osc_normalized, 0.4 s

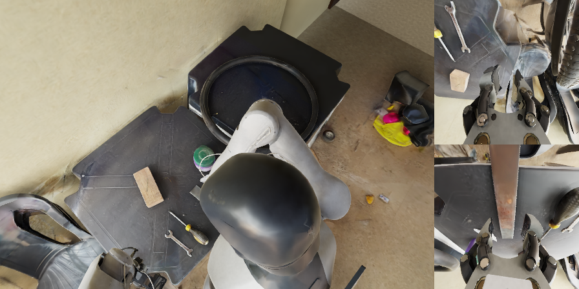R 246 -58 49, 0 0 -100, -9 100 0, 63. L 264 320 161, 0 0 -100, -27 96 0, 27. Camera 59 127 1198, 32 -31 -90, -69 -72 0

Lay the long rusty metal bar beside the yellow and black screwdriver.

[-0.006, -0.012, -0.022, 0.000, 0.000, 0.000, -0.07, 0.000, 0.000, 0.000, 0.000, 0.000, 0.000, 0.54]
